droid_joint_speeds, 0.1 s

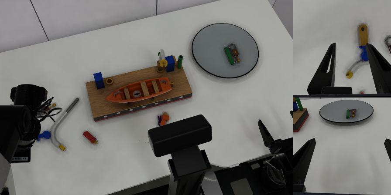R joints 1 1 -1 4 0 3, 117 -339 97, 100 1 -7, 0 -100 -5, 96. L joints -16 90 -69 60 27 -94, 238 351 116, 24 41 -88, 97 -20 17, 45. Camera -105 101 902, 43 -13 -89, -28 -96 0

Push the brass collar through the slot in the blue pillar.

[0.00, 0.00, 0.00, 0.00, 0.00, 0.00, 0.00, -0.37, 0.65, -0.49, 0.46, 0.27, -0.80, 0.55]
